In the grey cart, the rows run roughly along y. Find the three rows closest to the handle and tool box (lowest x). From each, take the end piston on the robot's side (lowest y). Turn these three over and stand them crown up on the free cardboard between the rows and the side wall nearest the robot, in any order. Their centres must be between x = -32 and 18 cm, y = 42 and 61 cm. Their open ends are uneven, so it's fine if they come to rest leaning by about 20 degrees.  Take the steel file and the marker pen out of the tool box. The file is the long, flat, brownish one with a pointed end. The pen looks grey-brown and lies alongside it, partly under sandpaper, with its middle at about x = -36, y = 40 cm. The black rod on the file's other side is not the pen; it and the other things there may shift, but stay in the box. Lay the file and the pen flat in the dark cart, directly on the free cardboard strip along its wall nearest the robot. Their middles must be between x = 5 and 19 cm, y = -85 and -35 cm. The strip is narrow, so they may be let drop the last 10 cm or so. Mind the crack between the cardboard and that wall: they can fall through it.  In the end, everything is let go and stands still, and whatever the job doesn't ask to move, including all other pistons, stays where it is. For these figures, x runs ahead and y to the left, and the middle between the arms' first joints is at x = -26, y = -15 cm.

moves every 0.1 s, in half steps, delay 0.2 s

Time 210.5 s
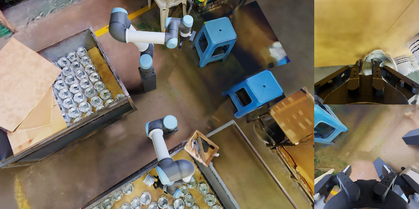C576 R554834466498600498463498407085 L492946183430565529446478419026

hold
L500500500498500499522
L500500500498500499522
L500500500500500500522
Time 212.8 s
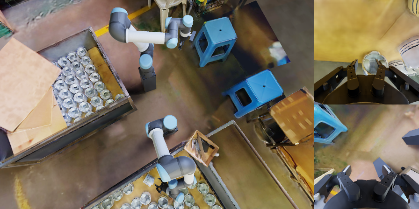C576 R554834466498600498463498407085 L503938177440575529447490416048

L555414448516462394513
L537424454515458396513
L522434459514454398513
L500448468514448400500
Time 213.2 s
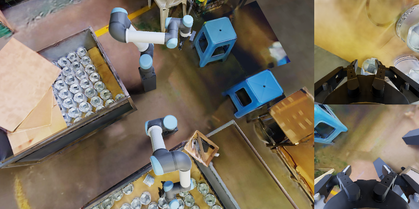C576 R554834466498600498463498407085 L511928172472591529461517410055

L480462475513444402500
L455478482511438406500
L437494490510434409500
L415512499507428412523
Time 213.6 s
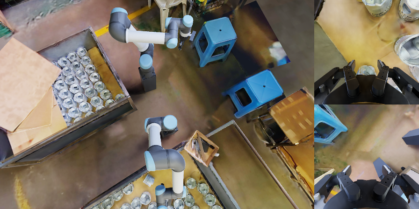C576 R554834466498600498463498407085 L512921168505594533492534406062

L396524507503426415523
L382536511502422417523
L373544517500420418522
L368548519499420420509
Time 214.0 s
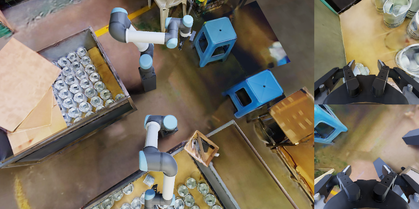C576 R554834466498600498463498407085 L502922167527587542532533411069

L367550521500422423500
L382544520500432434500
L400540519501442442500
L430530513501460460500
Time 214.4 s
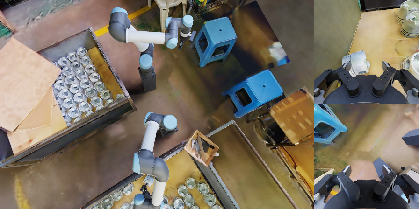C576 R554834466498600498463498407085 L487927169538575553568516428085

L455520510501476475500
L476514506501488486500
L488510504500494494500
L493508502
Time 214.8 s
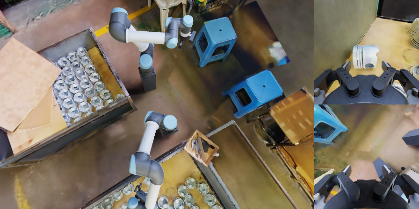C576 R554834466498600498463498407085 L478930171541568561582502443085

L497506503
L497506501
hold
hold
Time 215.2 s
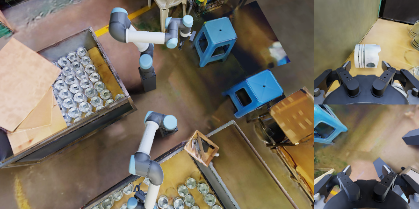C576 R554834466498600498463498407085 L476931171541567562583500445085

hold
hold
hold
hold
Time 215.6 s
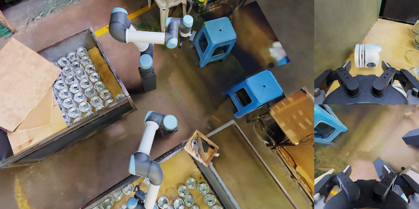C576 R554834466498600498463498407085 L476931171541567562583500445085

L508502507491502505500
L515504517483502511500
L521512523483502511500
L523518528483500511500
L523524528489500506500
L523528528492500503500
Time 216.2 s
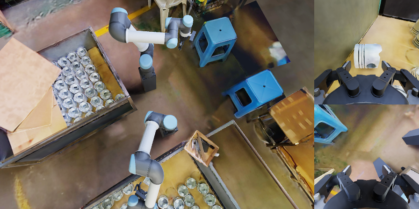C576 R554834466498600498463498407085 L477932173539571558583500444085

L521530528
L521530528
L518522520
L512512513
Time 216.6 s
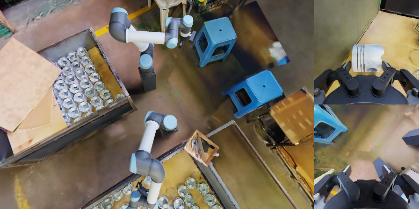C576 R554834466498600498463498407085 L480936176538574556583500444085

L509504506500498500474
L506498502500498500474
L503494499500500500460
L501492498500500500460
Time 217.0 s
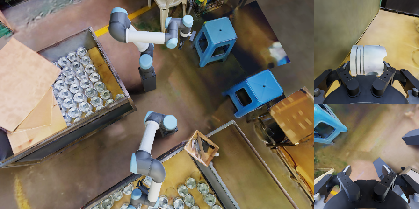C576 R554834466498600498463498407085 L481939178538574556583500444084

L501492498500500500460
L501492498500500500460
L501494496500500500460
L501494496
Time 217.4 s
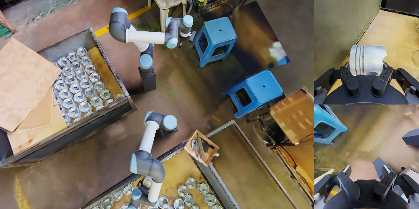C576 R554834466498600498463498407085 L481939178538574556583500444075

L501494496
L501494496
L501496496
L501498498
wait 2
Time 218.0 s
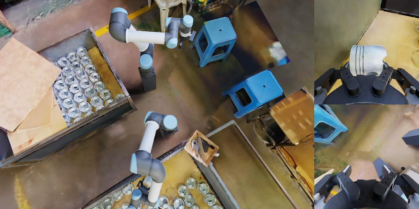C576 R554834466498600498463498407085 L482938178538574556583500444075

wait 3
L502478501
L503454503
L535448525513512511490
L567448548526524521490
L604462575543538534490
L631476594552548542490
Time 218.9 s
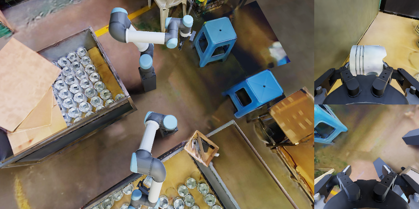C576 R554834466498600498463498407085 L483934178538574556582502443075

L649486608561554548490
L657492615565558549490
L662496618566560552490
L665496621568560552490
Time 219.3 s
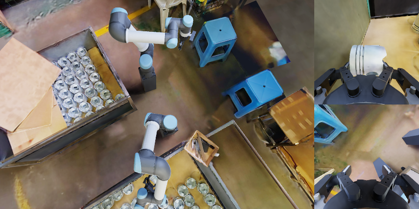C576 R554834466498600498463498407085 L497930188537568563568526431075

L667496622568560552490
L667496622569562553490
L667496622569562553490
L668498620569562553490
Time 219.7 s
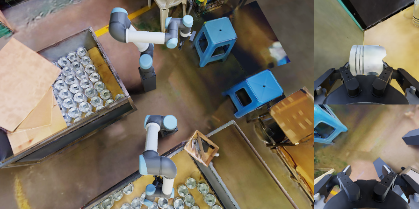C576 R554834466498600498463498407085 L517930202541558571541557429075

L668498620569562553490
L668498620569560553490
L656502613563556548490
L644506608558552544490
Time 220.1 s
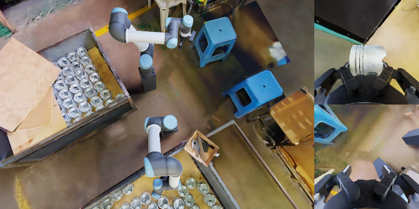C576 R554834466498600498463498407085 L538929216549547574508582443075

L613524590543538534490
L585538574530526522490
L554544554518514514490
L531546536510506506490
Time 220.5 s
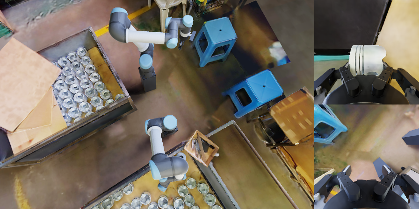C576 R554834466498600498463498407085 L555930228556540572482592464075

L516534524507504503490
L507524516
L502516512
L500510511
